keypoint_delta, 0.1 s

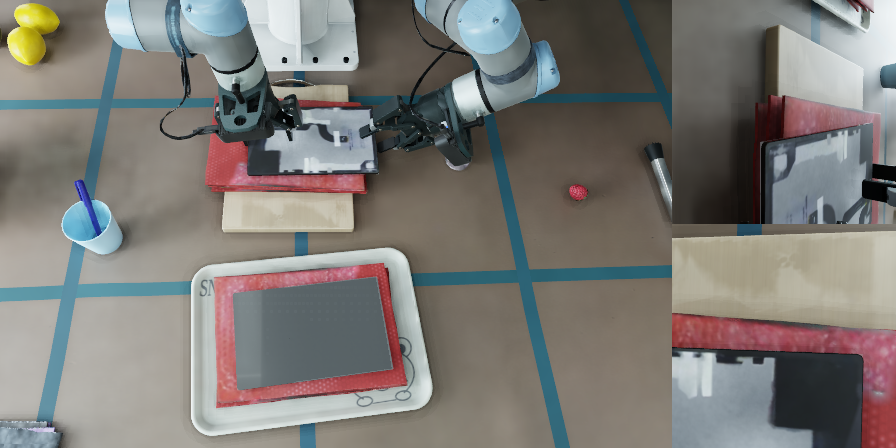R -91 747 512, 16 99 1, -99 16 -4, 81. L 103 736 510, -78 62 -3, -62 -79 -2, 60. Camera 799, 4 91 41, 100 -5 0

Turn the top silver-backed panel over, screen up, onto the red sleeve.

R500500500495501500504500500 L495507510499490500486488500
